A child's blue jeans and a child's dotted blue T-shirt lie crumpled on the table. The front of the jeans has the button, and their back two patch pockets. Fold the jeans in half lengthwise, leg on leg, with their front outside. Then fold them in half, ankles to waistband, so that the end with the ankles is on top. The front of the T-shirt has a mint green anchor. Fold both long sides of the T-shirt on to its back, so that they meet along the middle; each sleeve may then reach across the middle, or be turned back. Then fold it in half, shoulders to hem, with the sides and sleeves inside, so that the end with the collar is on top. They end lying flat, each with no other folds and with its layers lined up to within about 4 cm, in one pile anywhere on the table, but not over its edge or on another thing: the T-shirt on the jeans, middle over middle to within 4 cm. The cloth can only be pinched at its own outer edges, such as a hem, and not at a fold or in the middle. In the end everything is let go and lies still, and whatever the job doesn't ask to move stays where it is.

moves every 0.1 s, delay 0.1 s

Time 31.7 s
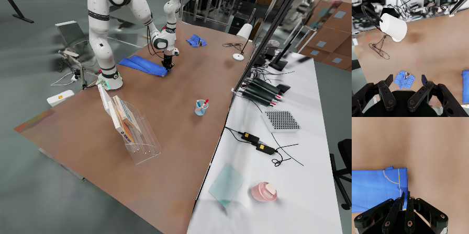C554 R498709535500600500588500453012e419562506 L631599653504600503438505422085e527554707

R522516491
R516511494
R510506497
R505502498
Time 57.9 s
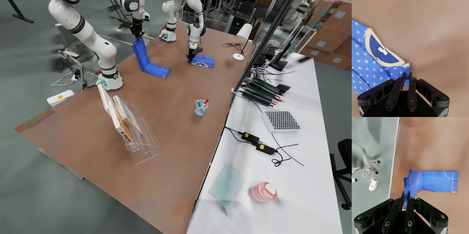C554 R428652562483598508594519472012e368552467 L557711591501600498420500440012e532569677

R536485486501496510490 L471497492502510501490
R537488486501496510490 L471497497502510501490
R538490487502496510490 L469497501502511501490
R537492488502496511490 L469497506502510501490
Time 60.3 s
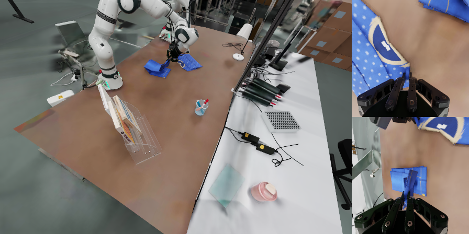C554 R495685538441579514575560472012e433574512 L513713613499600501400499500012e517559686

R513531512509498507490 L489494532499509499490
R510531514509498505490 L490496532500508498490
R508532514509499504490 L489497531500506498490
R506533514509499503490 L490499529500506498490
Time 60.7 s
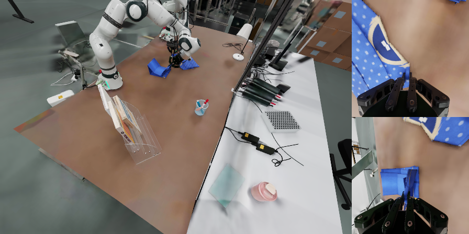C554 R500698537438577514572564473012e442584514 L508714621498600501400498510012e515556689

R505532514508499502490 L492500525499504499490
R503536516507500501490 L494502520
R501532518507500501490 L497501515
R499525520507500501490 L499500511
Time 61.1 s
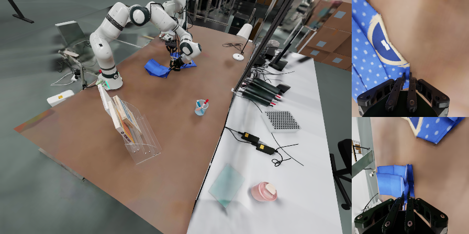C554 R502705535437576514572565474012e446590514 L505715627498600500401498514012e513555690

R497514522508500501490 L500500509
R500503520508500500490 L501500508501498498490
R502498517508500500519 L501500507501497498490
R502497516508500500519 L500500507501497498490
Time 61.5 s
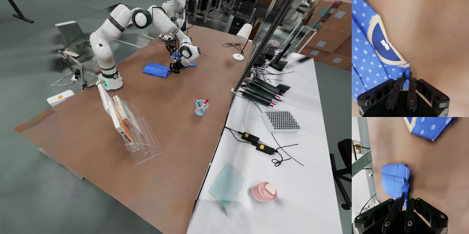C554 R501711537436575514571566474012e447594515 L505716628499600499401499516012e513555691

R501496516507500500519 L500500507501498499490
R500494513507500500510 L500500507
R502484508504500498506 L501500505
R503476505503500496505 L500500503
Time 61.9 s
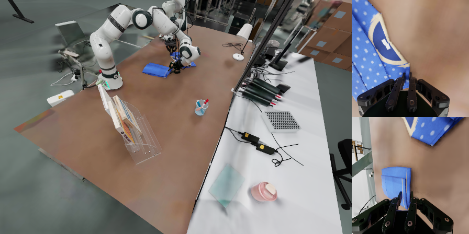C554 R502712539436575517571566476031e447594515 L505716629499600500401499514012e512555691

R503470504502501495500
R501467503502500495500
R497468501501500496500
R494472499500500496500
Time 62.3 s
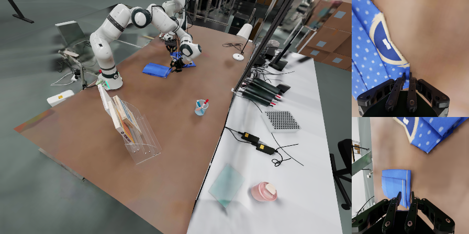C554 R505707541440578518575563477035e446592514 L505716629500600500401500514012e512555691

R491476498499500497500
R490478497498500497500
R489479497498500498500
R489479497498500498500
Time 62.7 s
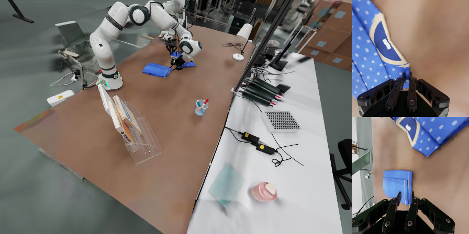C554 R506703541442580518576560477035e445589514 L505716629500600500401500514012e512555691

R489481497
R489484497
R489487498
R489488498
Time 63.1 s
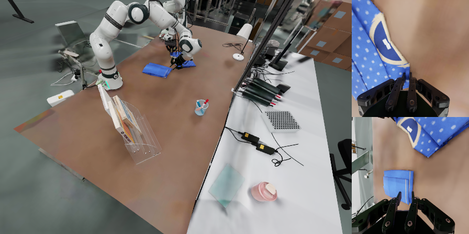C554 R506701541444581518577559477035e443587514 L505716629500600500401500514012e512555691

R489489498
R490490498
R492492499
R495496499
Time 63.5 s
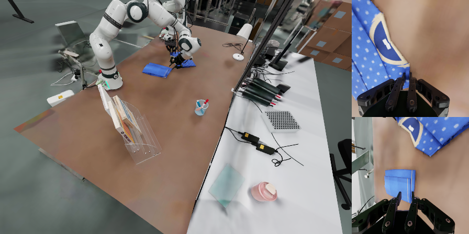C554 R505699540444581517577559477035e442584514 L505716629500600500401500514012e512555691

R498499499
hold
R502503499
R502502500
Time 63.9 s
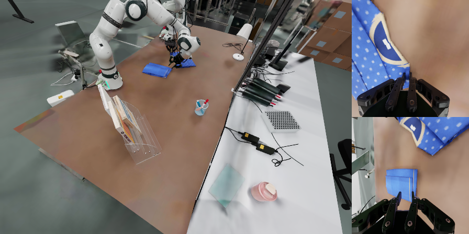C554 R503698540444581517577559476035e440583514 L505716629500600500401500514012e512555691

R503502501
R503501501
R503501501
R503501501
R503501501
R503501501
R506501510503495494500
R510500519507491489500
R511498528510486485500
R508495533511483483500
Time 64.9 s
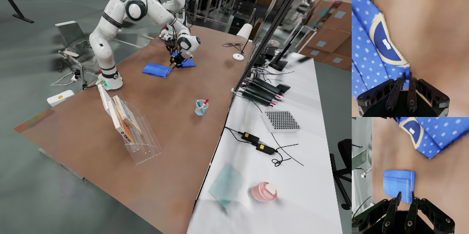C554 R506699542448584517582554480035e440582514 L505716629500600500401500514012e512555691

R505492533511482483500
R502491531511482482500
R501491528511482482500
R501491526510481482500
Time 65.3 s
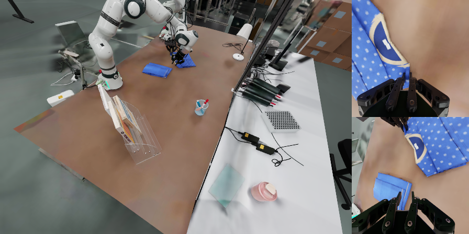C554 R512699554462591518592539499035e436580517 L505716629500600500401500514012e512555691

R500492526509481483500
R501493526508481482500
R501494526507480482500
R501495526506480482500
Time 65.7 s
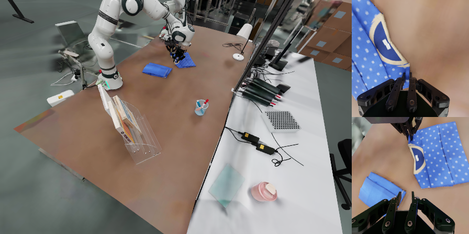C554 R516697563476595520596520518035e432576518 L505716629500600500401500514012e512555691

R500498525505479487500
R499501522504480491500
R500502518504482495500
R501502511503487497500
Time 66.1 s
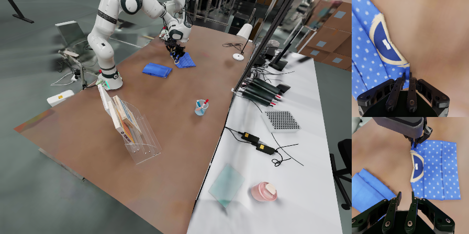C554 R517697573485597521592506538035e430575520 L505716629500600500401500514012e512555691

R504506508502488498500
R505509507502489498500
R505512507502490498500
R505512507502491498500
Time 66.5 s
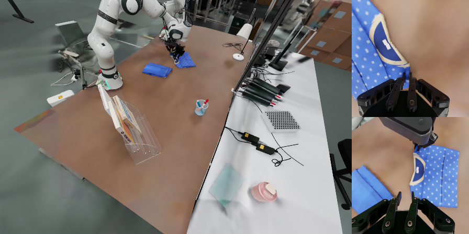C554 R517698576486597521588503547035e430576521 L504716629500600500401500514012e512555691

R505511507502491498500
R505510507502491499500
R506509507502491499500
R505508505501493499500
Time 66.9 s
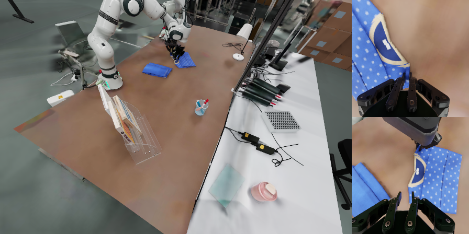C554 R518700577486597521586501552035e431578522 L504716629500600500401500514012e512555691

R504506503501495499500
R503504501501496500500
R502503500501497500500
R502502500501497500500
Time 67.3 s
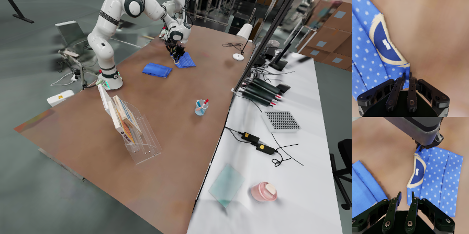C554 R519702579486597521584501554035e432580522 L504716629499600500401499514012e512555691

R501502500
R500502500
hold
hold
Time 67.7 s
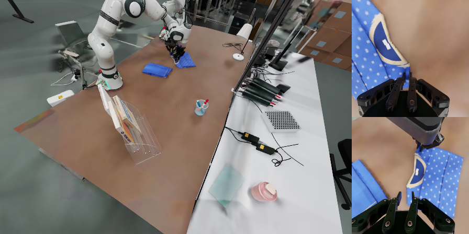C554 R519702578486597521583500556035e433580522 L504716629499600500401499514012e512555691

hold
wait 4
R500510497
R501520495
R501520495
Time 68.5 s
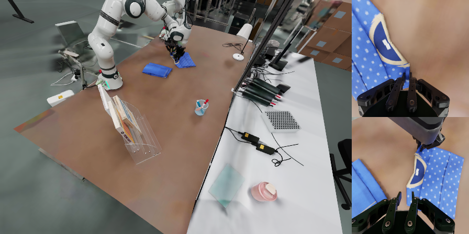C554 R519703578485597521583500556035e433581522 L504716629499600500401499514012e512555691

R502523496
R502522499
R502519501
R502516502
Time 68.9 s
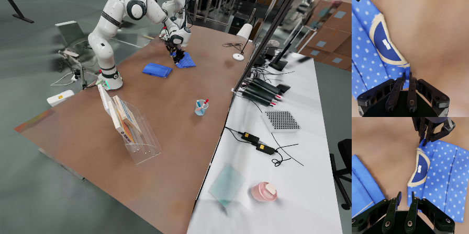C554 R519710576485597519582502557035e436583523 L505716629499600500401499514012e512555691

R502513503
R503511503
R503510504503500499500
R503510504
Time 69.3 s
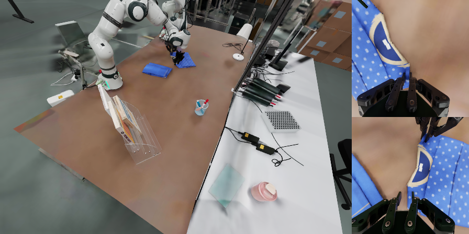C554 R519714576485597519582502557035e437585523 L505716629499600500401499514012e512555691

R502509504
R502508504
R502506505
R502503505
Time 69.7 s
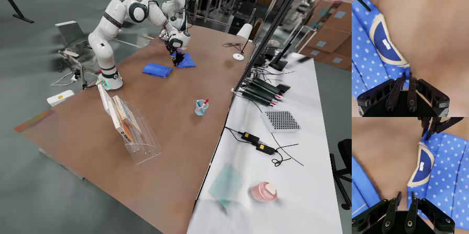C554 R519716576485597519581501558035e438586523 L505716629499600500401499514012e512555691

R501503504
R501503504
R501503504
R501503504
R501502502
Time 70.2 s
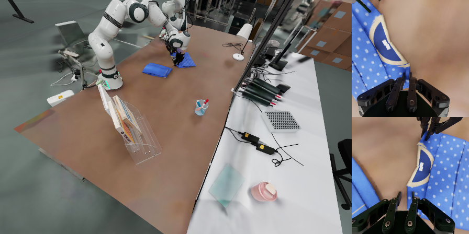C554 R519716577485597521582500558035e438587523 L505716629499600500401499514012e512555691

R500502501
R499502500
R499502499
R499502499
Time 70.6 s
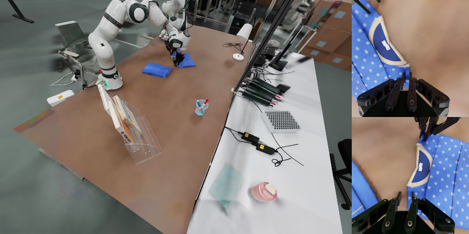C554 R520716577486596522582499557035e438587523 L505716629499600500401499514012e512555691

R499502499
R499502499
R499502499
R499502499
R499502499
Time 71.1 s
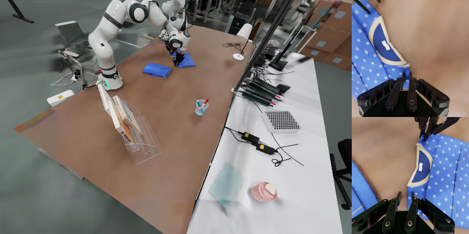C554 R520716577486596522582499557035e438587523 L505716629499600500401499514012e512555691

R499502499
R498501500499500500465
R498501500499500500465
R498501500499500500467
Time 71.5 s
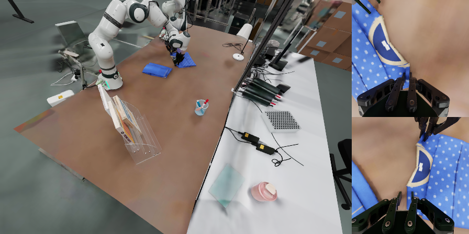C554 R520717577486596522582499557028e438587523 L505716629499600500401499514012e512555691

R498502499499500501477
R497502499499500501486
R498501499499500501489
R498501499499500501489
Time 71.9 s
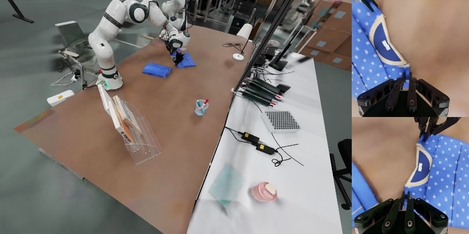C554 R520717578486596522582499557012e438587524 L505716629499600500401499514012e512555691

R498501499499500501489
R498501499
R498501499
R498501499
R498501499
R498501499
R498501499
R498501499
R493477501500502500490 L498476502
R487454503500505499490 L495452504500500499490
R478431506501510499490 L496431508501502496490e407479583
R470412507502515498490 L501415513501504492490e389483605
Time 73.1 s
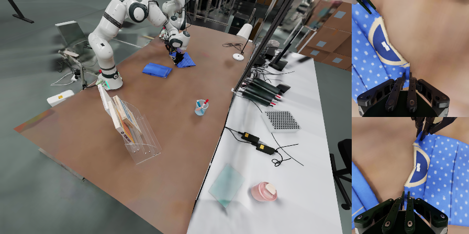C554 R519713579486596523584499555012e435583523 L501711628493600501401493513012e505553698

R473424503502512498490 L504426513499504490490e403489594
R465425503502514498490 L498423514498505490490
R459427502502516498490 L491426516498504491490
R452426506503518498490 L483426520498504494490
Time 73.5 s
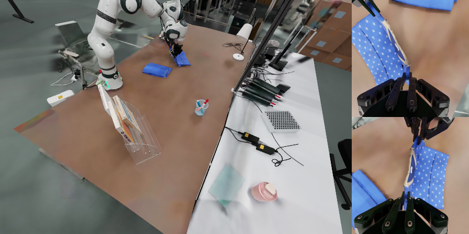C554 R513695582490596526589497546012e426573519 L500694631498600503401498516012e487550715

R460441503502514498490 L487443515498503495490
R456439504503515497490 L482442515498503496490
R453438504503516497490 L476442518498503497490
R447433507503518497490 L469437521499503498490
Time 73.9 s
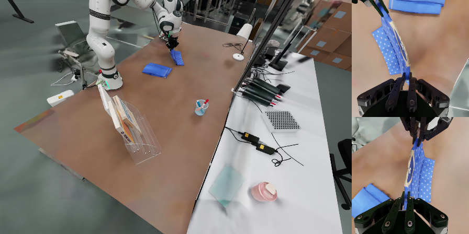C554 R502681587495595530594495532012e414562514 L497679635503600503402503519012e474554735

R440429510504519497490 L463432522498503499490
R454443504504514497490 L471447517498502499490
R452444503505514497490 L469447518498501499490
R451444504504515498490 L467447520498501500490
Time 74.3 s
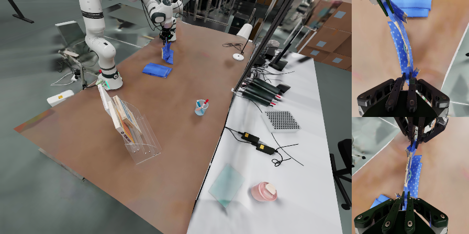C554 R487664593502594534598492517012e400554504 L488663640505600504403504524012e469560751

R445440508504517499490 L461442523
R439435513504518500490 L456437524498501501490
R436433514505518501490 L454436526497502502490
R436434513504519502490 L453436527497502503490
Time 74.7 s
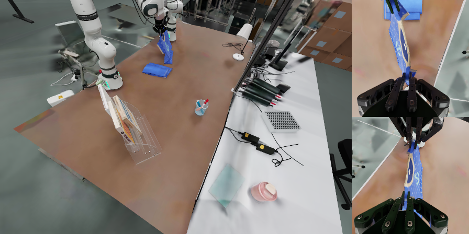C554 R474652598506593536600493503012e391551496 L479650644505600504404504527012e469565760

R436436511504519503490 L454437527497502503490
R437438510503518503490 L454439528497501503490
R437439510502518504490 L454440528498501504490
R438440510502518504490 L453441529498501504490
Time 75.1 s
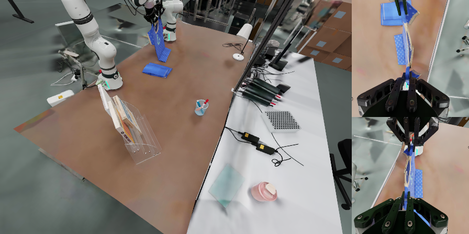C554 R453633607509592539599497484012e379549486 L466633651503600501405503530012e470570768

R439440511502518503490 L452441529499501504490
R441439513501513502490 L447441532499501503490
R442438514500509501490 L442440534
R449442513499506500490 L444445534
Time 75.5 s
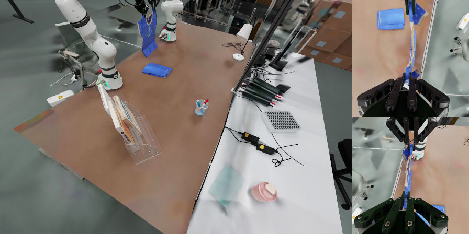C554 R436621613511591540596501473012e373550482 L454620656501600500405501533012e472572771

R455447512499504499490 L447451532
R456451513499504499490 L445454533
R453452514499503499490 L443455534
R454457514499503499490 L444460533
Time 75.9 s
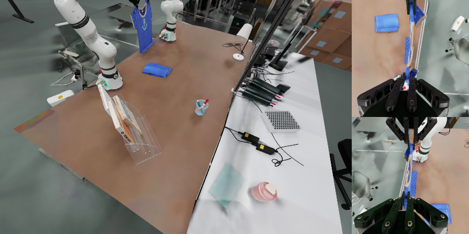C554 R418607620511591540596501471012e369550481 L436606664500600498406501533012e472572771

R456461514499503499490 L448465531
R461466513499503499490 L453469529503498500490
R463474514498503499490 L454476529503498500490
R463480515498503499490 L454480529503498500490
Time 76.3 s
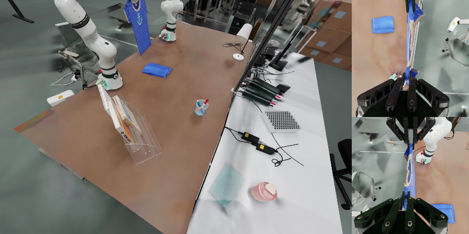C554 R404599625511591540596501471012e368550482 L422599670500600498406501533012e471571770

R462483516498503499490 L454484529502498500490
R462490516499503499490 L454491530
R462496516499504499490 L455497530
R463500515499504499490 L457502530
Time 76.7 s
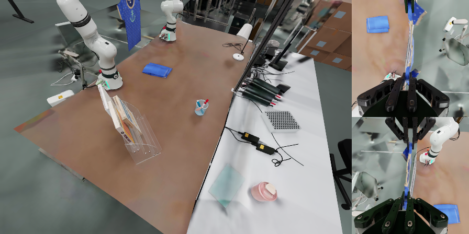C554 R391599631511591539596501471012e369550486 L409598676500600499406500533012e470570768

R470510513500503499490 L463513526
R476519512500503499490 L469522522
R483523511501503499490 L474528518
R492531506501503498490 L484535513
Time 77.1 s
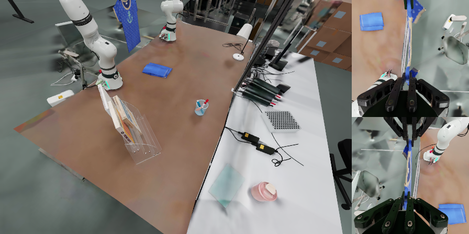C554 R382605634510592538596501471012e369550489 L399604681501600501406500534012e468571768

R499535502502503498490 L492540510
R503538499502503497490 L498543508498497501490
R505538497502504497490 L501545508498498501490
R506538496502503497490 L502546509497499501490
